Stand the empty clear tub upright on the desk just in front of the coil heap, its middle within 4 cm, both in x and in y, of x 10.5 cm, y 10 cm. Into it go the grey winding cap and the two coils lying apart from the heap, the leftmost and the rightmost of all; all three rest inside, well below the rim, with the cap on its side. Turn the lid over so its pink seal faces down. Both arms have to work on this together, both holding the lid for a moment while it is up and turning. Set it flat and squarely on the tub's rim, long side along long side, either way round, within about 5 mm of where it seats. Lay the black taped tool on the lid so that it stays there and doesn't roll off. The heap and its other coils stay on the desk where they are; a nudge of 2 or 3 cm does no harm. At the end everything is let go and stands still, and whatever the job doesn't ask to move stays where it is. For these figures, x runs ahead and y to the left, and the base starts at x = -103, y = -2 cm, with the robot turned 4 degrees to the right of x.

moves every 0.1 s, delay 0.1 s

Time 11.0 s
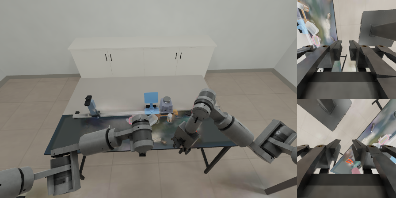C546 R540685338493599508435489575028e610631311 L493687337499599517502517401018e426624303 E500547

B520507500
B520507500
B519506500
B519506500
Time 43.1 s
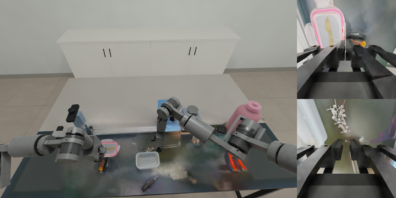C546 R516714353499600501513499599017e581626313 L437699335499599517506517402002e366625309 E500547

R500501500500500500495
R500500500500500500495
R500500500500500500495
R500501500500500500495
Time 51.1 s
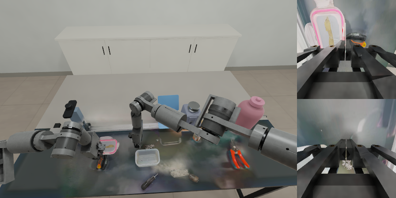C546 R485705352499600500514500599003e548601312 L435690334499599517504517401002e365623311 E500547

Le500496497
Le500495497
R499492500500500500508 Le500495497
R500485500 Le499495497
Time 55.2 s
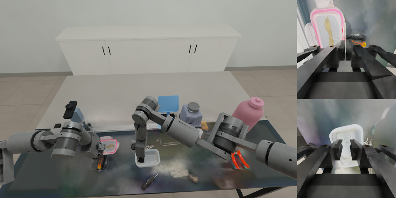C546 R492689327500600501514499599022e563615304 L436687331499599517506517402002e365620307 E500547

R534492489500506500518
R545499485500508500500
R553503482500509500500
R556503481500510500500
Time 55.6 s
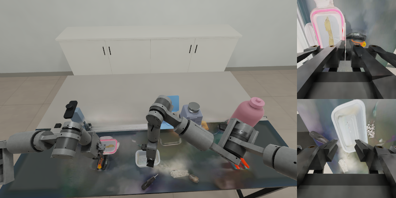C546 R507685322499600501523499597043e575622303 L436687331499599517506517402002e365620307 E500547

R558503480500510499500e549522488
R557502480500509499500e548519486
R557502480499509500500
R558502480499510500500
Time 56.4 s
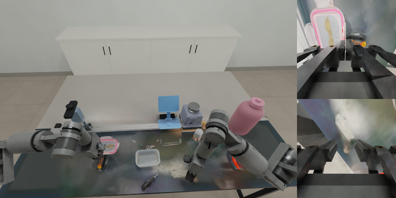C546 R554688306500600501550499587043e614637287 L436687331499599517505517402002e365620307 E500547

R517515494
R507515498
R502508499
R500502499
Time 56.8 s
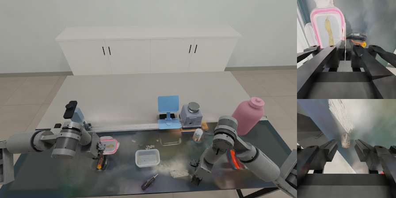C546 R557692305499600501552500585043e621638282 L436687331499599517506517402002e365620307 E500547

hold
hold
R499505500
R497510500500498500500
R497517500
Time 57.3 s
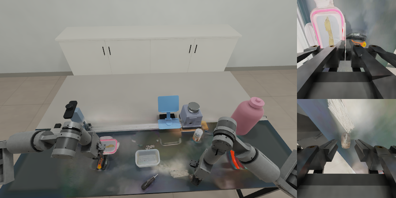C546 R557694305499600501551500586043e622638281 L436687331499599517506517402002e365620307 E500547

R499521500500498500500
R501518499
R501513499
R500506500500500500495
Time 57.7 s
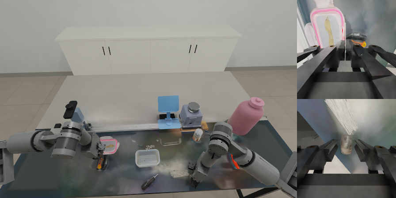C546 R556701305499600501549500587043e623638279 L436687331499599517506517402002e365620307 E500547

R500501500500500500495
R500500500500500500491
R500500500500500500491
R500500500500500500491
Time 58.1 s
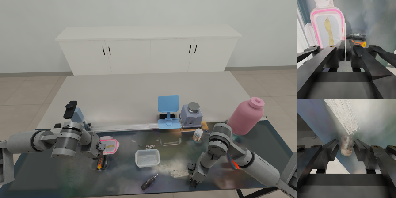C546 R556702305499600501549500587034e624638279 L436687331499599517506517402002e365620307 E500547

R500500500500500500491
R500499500500500500491
R500499500500500500495
R500500500500500500495
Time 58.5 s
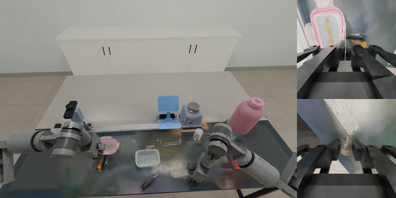C546 R556702305499600501549500587028e624638279 L436687331499599517506517402002e365620307 E500547

R500495500500500500495
R500490500500500500506
R500480500
R500472500
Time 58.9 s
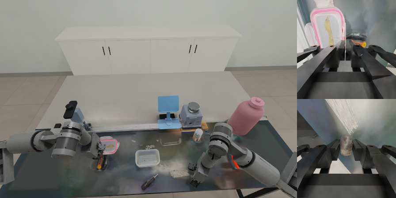C546 R558700304500600501549499587028e623638280 L436687331499599517506517402002e365620307 E500547

R499469501
R499469501
R499477501
R499486501
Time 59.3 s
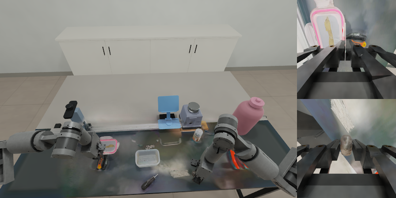C546 R558688304500600501549499587028e620637284 L436687331499599517506517402002e365620307 E500547

R500493500
R500497500
hold
hold
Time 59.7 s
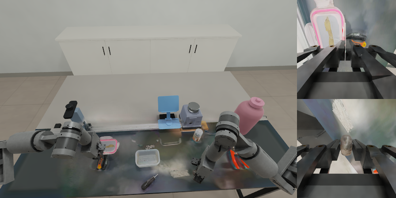C546 R558686304500600501549499587028e618637286 L436687331499599517506517402002e365620307 E500547

hold
R494500503500498500500
R488500506500496500500
R476499511500493500500
R466499515500489500500
R455499520500486500500
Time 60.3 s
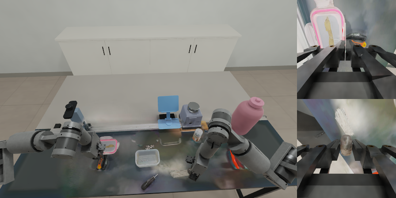C546 R549685309500600501540499592028e610635291 L436687331499599517505517402002e365620307 E500547

R449499523500484500500
R446498524500484501500
R446498524500484501500
R446498524500483500500
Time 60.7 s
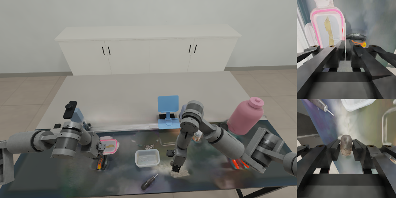C546 R530686317499600500520500598028e596630301 L436687331499599517506517402002e365620307 E500547

R447498524501484500500
R453499521501486500500
R459500518500488500500
R473512512500492500500
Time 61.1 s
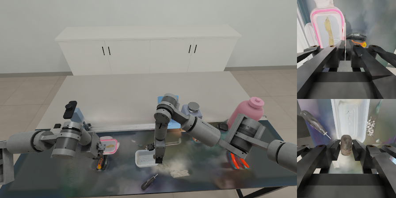C546 R509686326500600501497499600028e580621308 L436687331499599517506517402002e365620307 E500547

R485523506500496500500
R495530502
R499532500
R500525499
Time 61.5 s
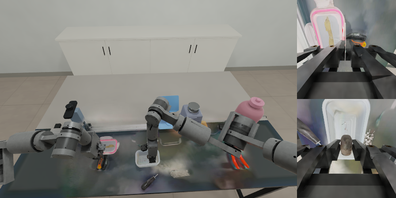C546 R503695329499600500491500600028e575619308 L436687331499599517506517402002e365620307 E500547

R500516499
R500507500500500500514
R500501500500500500507
hold
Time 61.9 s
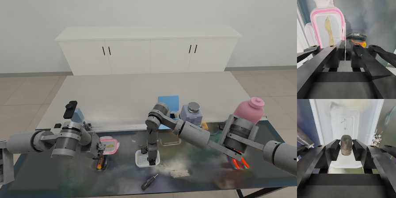C546 R503701329499600500492500600033e575620306 L436687331499599517506517402002e365620307 E500547

hold
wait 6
R501493500 L505497500498497498498
R501487500 L510494501495494496498
R500473500 L516491501493491494498
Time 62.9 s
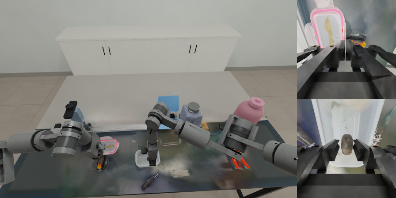C546 R504699328500600500491500600035e575620307 L437686330500599513509513401002e366620307 E500547

R500461501 L520488502492489492498
R500459501499501502519 L526485502489487489498e512505498
R501461500498503503519 L531483503487484487498e515506498
R505472499492509505515 L533482502486483487498
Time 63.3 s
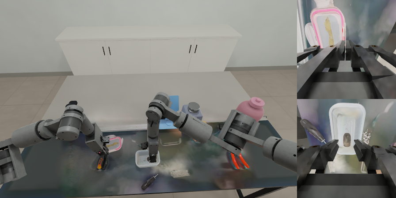C546 R504683328498600499493501600050e576618310 L447681331514599499530495405002e370621307 E500547

R508481498487513509500 L533481503486483487498
R512484497483517512500 L533481503486483486498
R513485495480519513500 L532481504486483487498
R513485496479520514500 L532481504486483487498
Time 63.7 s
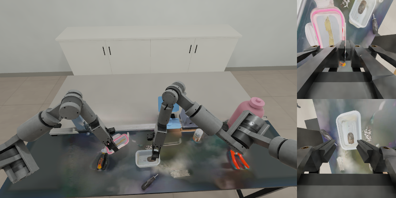C546 R507676327482596481511521597053e583620311 L459674333532594487548472417002e374623307 E500547

R513484496479521514500 L533481503486483487498
R514484496479521514500 L533481503486483487498
R513483496479521514500 L533481503486483486498
R513483497479521514500 L532481503486483486498e513513483
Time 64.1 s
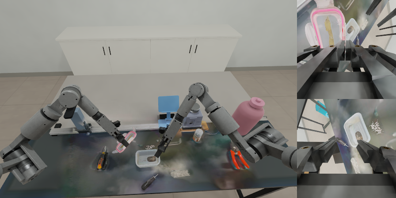C546 R512669325454581462531554578053e596626306 L473666335554582480559447439002e379626305 E500547

R513483496479520514500 L532481503486483487498
R513484496479520514500 L532482503486483487498
R513484497479521514500 L532482503486483487498
R513484497479521514500 L532481503486483487498
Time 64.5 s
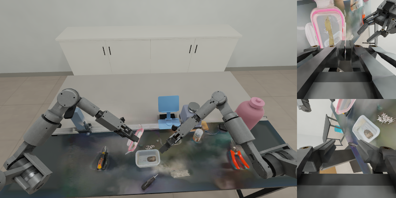C546 R517661324425552460535584542053e606634291 L489657337575563482558423472002e385632295 E500547

R513484496479520514500e506514455 L532481503487483487498
R513483497479520514500e501512452 L531482503487483487498
R513483497479521514500 L531481504486483487498
R513483497480521514500 L531481504486483487498
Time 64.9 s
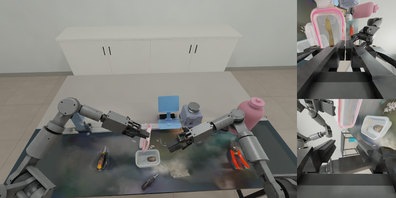C546 R522654323408527471526596508053e609639275 L501650338588547491547412499002e390636285 E500547

R513483496480520514500 L532481504486483487498e509508468
R511486497483517512500 L527485503488485489498e501505474
R509489498486514509500 L521488502491488491498
R506492498489510507500 L516491501493491493498
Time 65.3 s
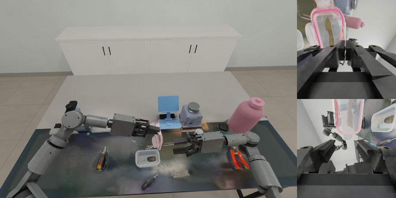C546 R527647323400503496504597475053e606641254 L514642340595530507527408528002e395640273 E500547

R505494498492508505500 L513492501494493494498e496501489
R503496500496504503500 L507496500497496497498e489500499
R501499500e504500497 L500500500
hold
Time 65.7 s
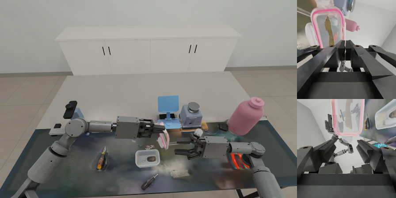C546 R529646322400498503497595468053e604640247 L517640340596525511520408534002e395640269 E500547

hold
hold
hold
R494500499
R489501498
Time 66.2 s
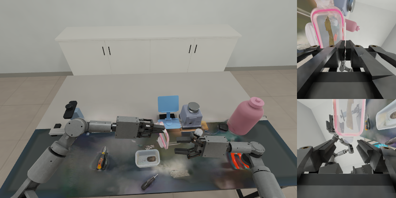C546 R529645323400498503497595468053e604640247 L517640340596525511520408534002e395640269 E500547

R482502497
R475502496
R479501497e498499495
R486500499e505500497
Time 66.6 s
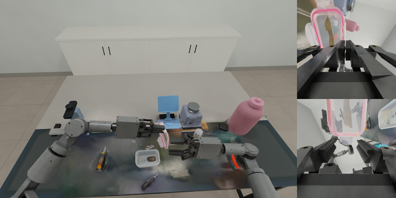C546 R521646321400498503497595468053e601640245 L517640340596525511520408534002e395640269 E500547

R494500500
hold
hold
hold
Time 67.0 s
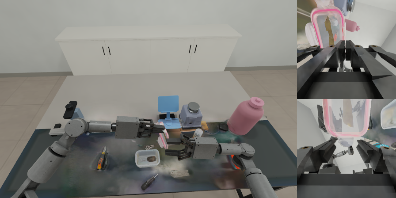C546 R518646321400498503497595468053e602640245 L517640340596525511520408534002e395640269 E500547

R501499499
R501499498
R500499499500500500460 Le489499507
R500499500500500500460 Le489499507
R500500500500500500460e505500500
R500500500500500500467
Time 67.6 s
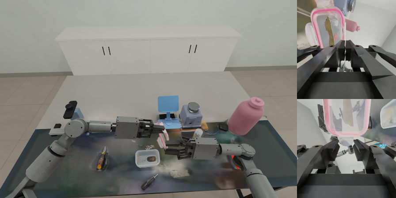C546 R518646321400498503497595468035e602640244 L517641340596526511520408534002e393640270 E500547

R500499499501500500467
R500499500500500500467
R500500500500500497490 L499500500501500497498
R499500500501500495490 L498500499501500495498
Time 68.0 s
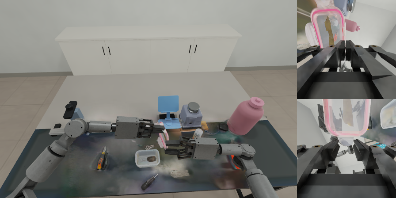C546 R518646321400499503498595469035e603640244 L517640340597524511519407533002e391640269 E500547

R498502499502500491490 L496501498501500491498e480500497
R497502499502500487490 L494501499502500487498e478500495
R496502499503500484490e516501501 L491502499501500484498
R496502499503500482490e518501505 L491503499502500483498
